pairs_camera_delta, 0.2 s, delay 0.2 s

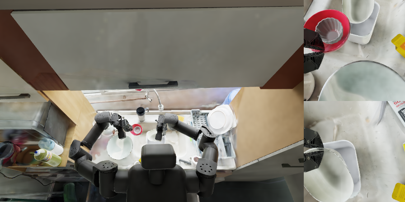R 90 288 1363, 9 55 83, -97 -14 20, 3. L -180 246 1336, 32 45 84, -91 38 14, 3. Camera 1509, -1 -54 -84

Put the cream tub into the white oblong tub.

R: position x=+0 y=+16 z=+23 rotation rx=+0.0 ry=+0.0 rz=-0.2 grip=-3 | L: position x=-1 y=+0 z=+0 rotation rx=+0.0 ry=-0.1 rz=+0.1 grip=-3
